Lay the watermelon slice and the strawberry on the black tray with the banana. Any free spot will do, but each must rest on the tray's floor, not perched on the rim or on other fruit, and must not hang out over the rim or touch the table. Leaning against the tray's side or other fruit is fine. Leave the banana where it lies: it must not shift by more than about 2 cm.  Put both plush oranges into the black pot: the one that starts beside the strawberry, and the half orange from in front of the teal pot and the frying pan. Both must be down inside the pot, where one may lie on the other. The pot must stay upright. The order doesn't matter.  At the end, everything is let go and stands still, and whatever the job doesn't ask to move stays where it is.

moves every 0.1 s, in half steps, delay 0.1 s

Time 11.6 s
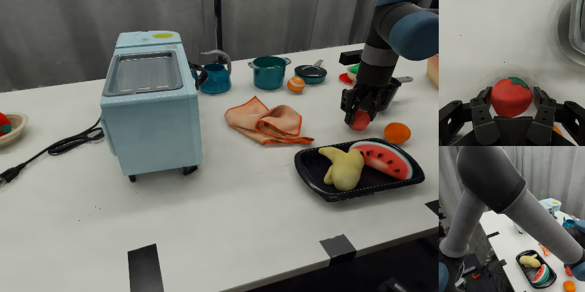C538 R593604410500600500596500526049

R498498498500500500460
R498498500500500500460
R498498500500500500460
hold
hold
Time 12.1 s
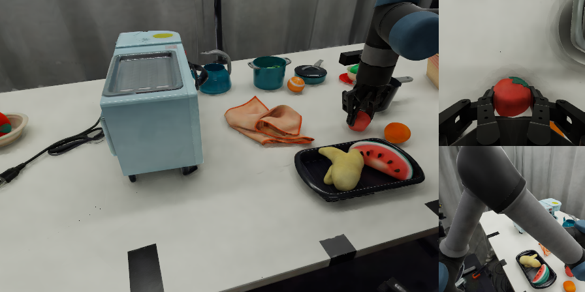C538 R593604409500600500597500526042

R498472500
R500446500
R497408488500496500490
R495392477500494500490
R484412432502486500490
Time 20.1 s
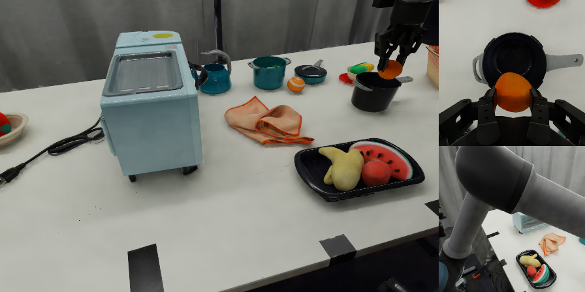C538 R616577433500600500598500522040

R500502516
R498504500
hold
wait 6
R498522500
R496544499
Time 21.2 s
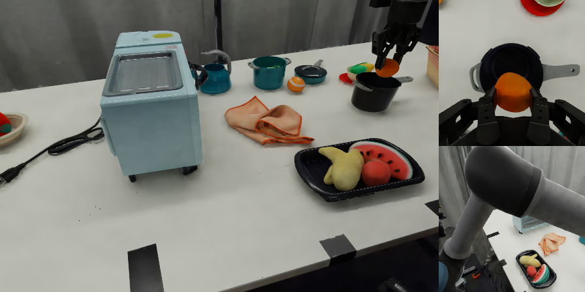C538 R616578436500600500597500523040

R497562497
R500564498
R500558498
R500550498
R500536498
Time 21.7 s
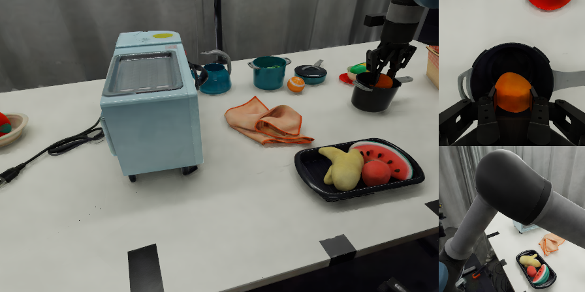C538 R615590436500600500597500523040

R500528498
R500516498498500500514
R500510498498500500513
R500504498500500500513
R500502498500500500509
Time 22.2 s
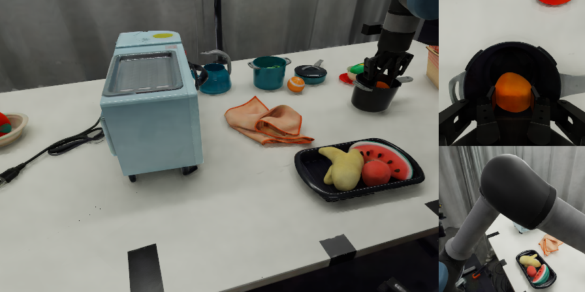C538 R615595436500600500597500523048

hold
hold
hold
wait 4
R500472500
R500446500
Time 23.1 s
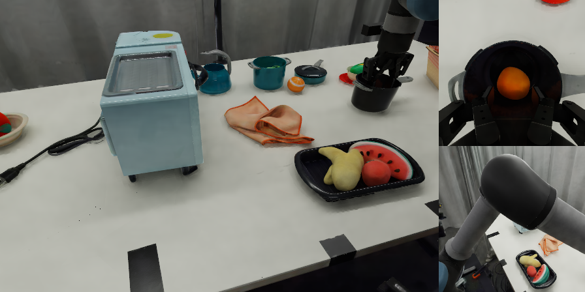C538 R615595435500600500597500523053

R478416513504498499519
R457406526510494498519
R418438545518490496519
R396478556521486495506
R380512566525484494500
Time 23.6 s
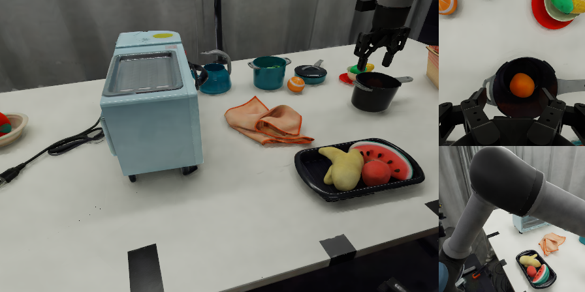C538 R606580441501600507596497527072

R382520566527482494500
R381526564527484494500
R381528564525484492500
R394526557519486494500
R405524552518488496500
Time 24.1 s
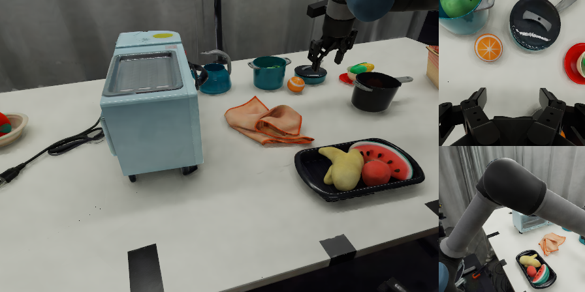C538 R578584455504596527591486538072

R429518539510494498500
R442516532506496499500
R471510517
R488508509
R500506502
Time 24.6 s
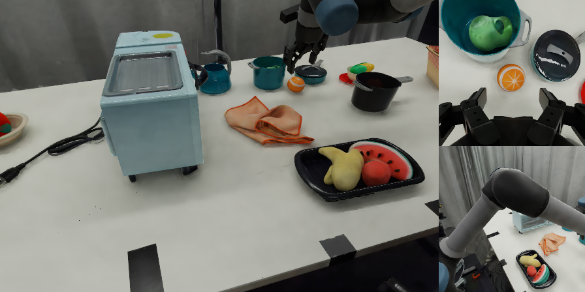C538 R565587462504594534589482541072

R502506502
R502506500
R502506500
R502504500
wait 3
R500522508
R498544517
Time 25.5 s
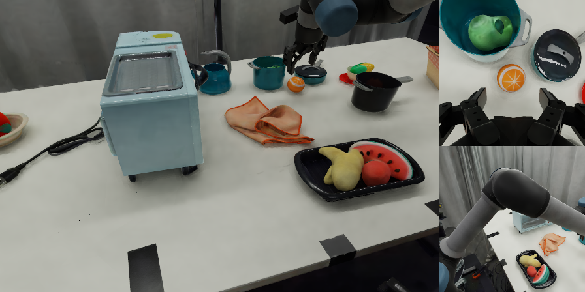C538 R565588463504594534589482541072

R498562525
R498562525
R499554523
R500546518
R499532515
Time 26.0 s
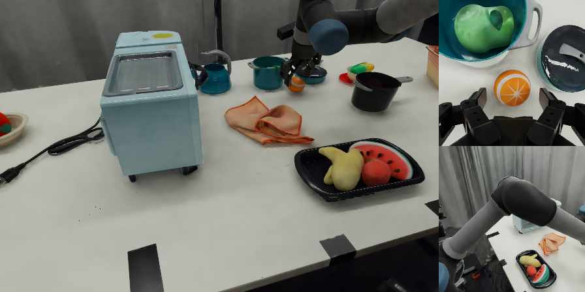C538 R564601467504594533589482541072

R500524510
R499506506502500500460
R500496502502500500460
R500492502502500500460
R500492500500500500460
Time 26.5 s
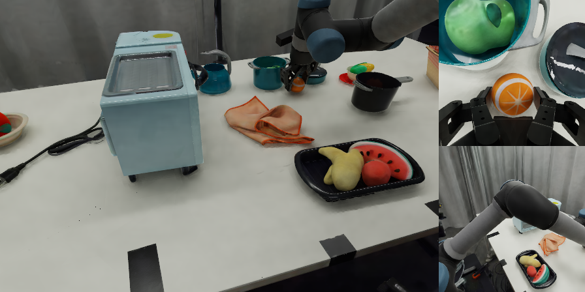C538 R565605468504594533589481541049

R498492502500500500460
R500492502500500500460
R498492502502500500460
R498494500
R500494502
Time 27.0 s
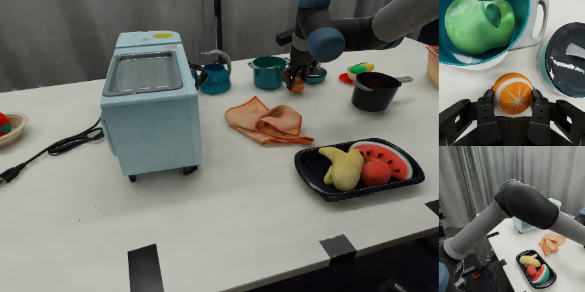C538 R565604469504594533589481541042

R500496502
R500496500
hold
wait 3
R498470492
R498442484
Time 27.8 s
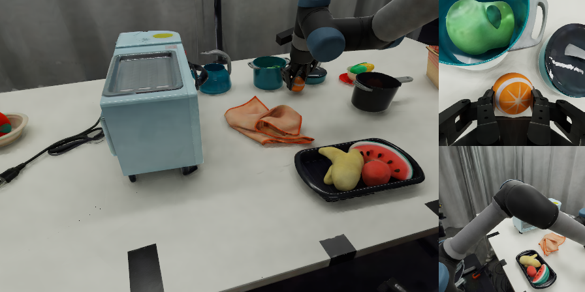C538 R565603468504594534589481541042

R508400480498504502490
R514378480495508503490
R554386467487518505490
R588412455479524507490
R622454443475532508490
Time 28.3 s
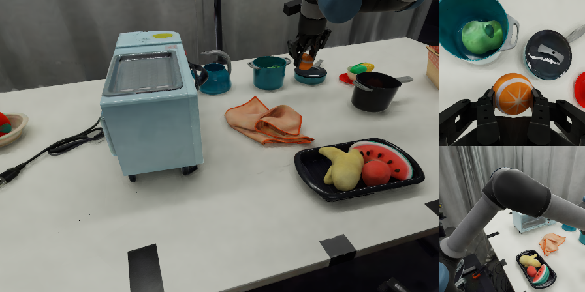C538 R570582463504596529592485536042

R630476440474534510490
R635494436474536510490
R636500438474536510490
R622504443477530507490
R613504448481526506490
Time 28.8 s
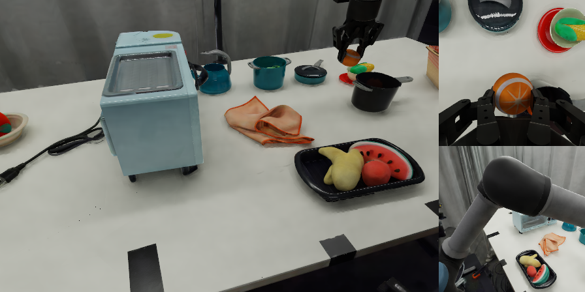C538 R599577450502600508599497512042

R587502458487516505490
R569502468492510502490
R535502482
R516502490
hold
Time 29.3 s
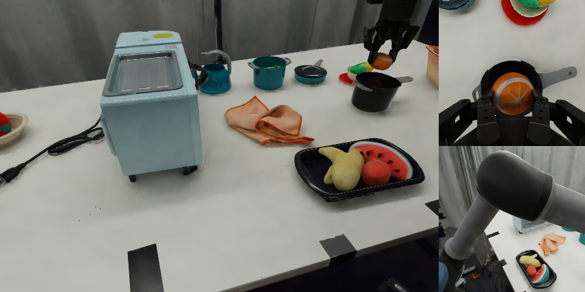C538 R615577443501600500600499502042

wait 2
R502522500
R502544500
R502562500
R502568498
R500562498
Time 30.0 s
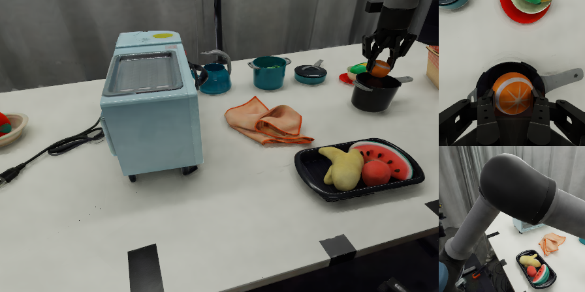C538 R615584443501600501600499502042

R500556498
R500542500
R500536498
R500524498498500500515
R500518498498500500515
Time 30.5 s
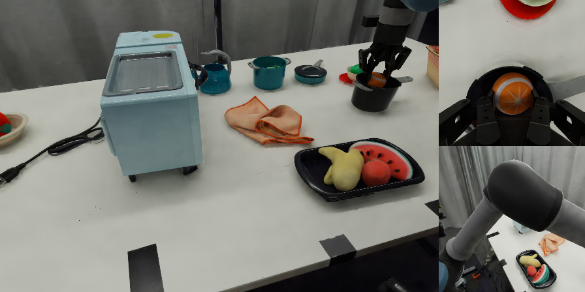C538 R615592443501600501600499502042

R500512500498500500515
R500510500498500502511
R500508500
R500508498
R500506500
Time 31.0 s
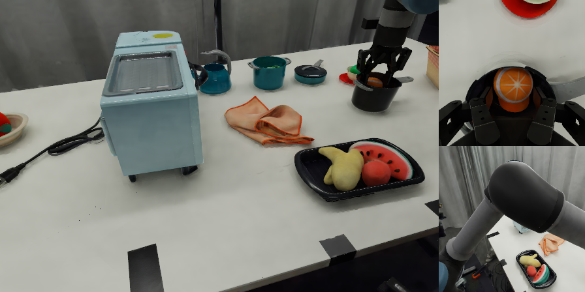C538 R615593442500600500600500502056

hold
hold
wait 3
R500468500
R500436500
R500396500500500500528
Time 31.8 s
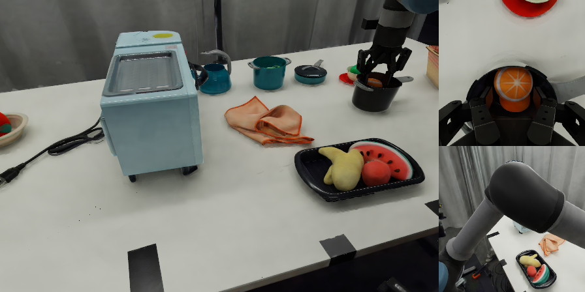C538 R615592442500600499600500502056

R500378500502500500528
R500388502502500500528
R500408502502500500515
R500448502
R500472502
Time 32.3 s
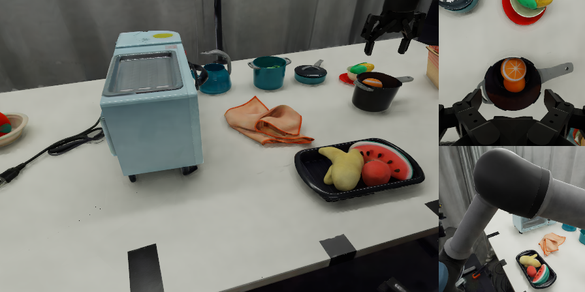C538 R615571442499600499600501502085

R500490502
R500490502
R500490502
R500490502
R500492502
R500496502
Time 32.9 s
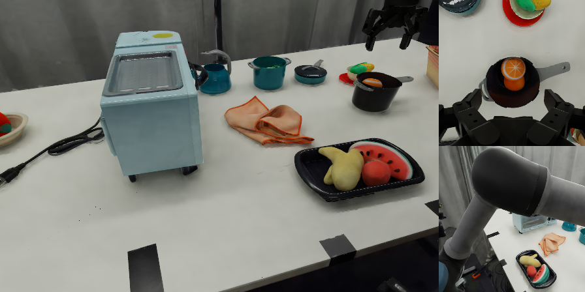C538 R615569442500600499600500502085

hold
hold
hold
hold
hold
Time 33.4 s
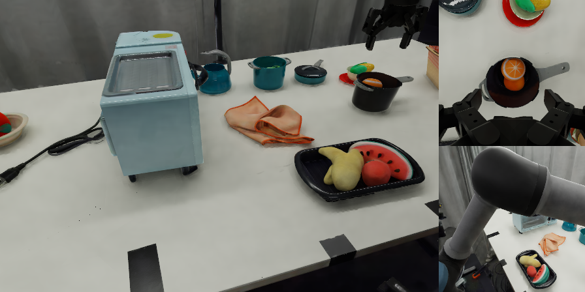C538 R615569442500600500600500502085

hold
hold
hold
hold
hold
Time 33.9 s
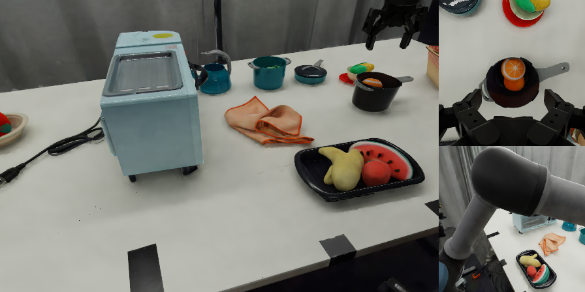C538 R615569443500600500600500502085

hold
hold
hold
hold
hold
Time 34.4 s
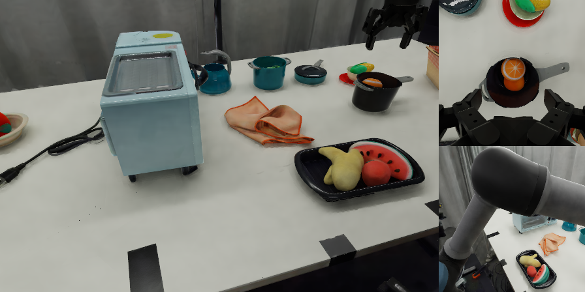C538 R615569443500600500600500502085

done
